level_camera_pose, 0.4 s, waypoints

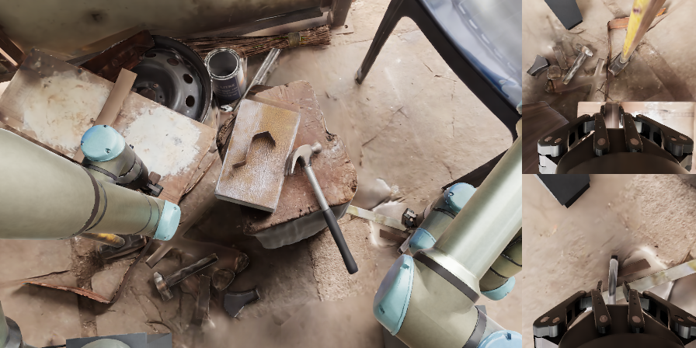R 407 1261 145, -6 99 -14, -78 4 63, 46. L -337 1078 244, 0 100 -7, -89 3 46, 31. Camera 911, -3 97 26, 100 3 0
R602815286494599486422504563046 L416769311500600493411503546031

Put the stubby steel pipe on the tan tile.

R601817286494599486422504563042 L416772311500600492411503546005
